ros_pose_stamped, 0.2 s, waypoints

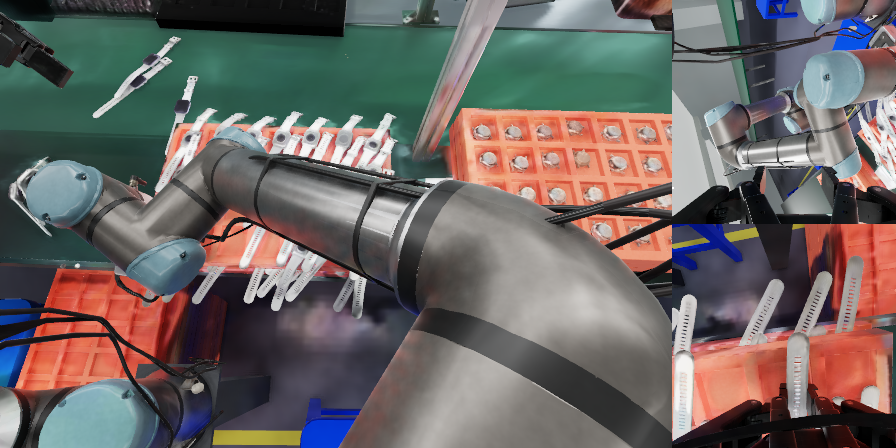R 317 293 69, 21 -3 -98, 17 98 0, 21. L 342 289 467, -50 -80 -33, 48 6 -88, 59. Camera 75 -5 710, 39 1 -92, 1 -100 -1
right_pose: {position: {x: 0.3165, y: 0.2934, z: 0.0694}, orientation: {x: 0.087, y: 0.991, z: -0.007, w: 0.104}}
right_gripper: {position: 0.0212}
left_pose: {position: {x: 0.3422, y: 0.2886, z: 0.4667}, orientation: {x: -0.370, y: -0.726, z: 0.577, w: 0.053}}
left_gripper: {position: 0.0587}

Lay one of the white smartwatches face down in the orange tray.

right_pose: {position: {x: 0.3161, y: 0.2920, z: 0.0683}, orientation: {x: 0.086, y: 0.990, z: -0.011, w: 0.109}}
right_gripper: {position: 0.0003}
left_pose: {position: {x: 0.3427, y: 0.2886, z: 0.4665}, orientation: {x: -0.370, y: -0.727, z: 0.576, w: 0.051}}
left_gripper: {position: 0.0583}
